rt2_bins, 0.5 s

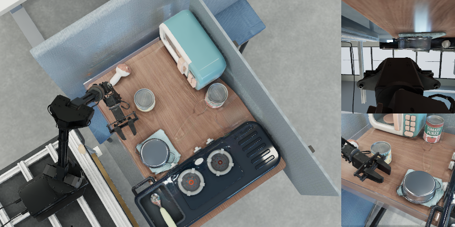R 228 11 68, -9 -97 -22, 100 -9 0, 26. Camera 243 -204 1475, 9 14 -99, 84 -54 0

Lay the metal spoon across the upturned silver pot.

0 119 77 144 173 126 130 40
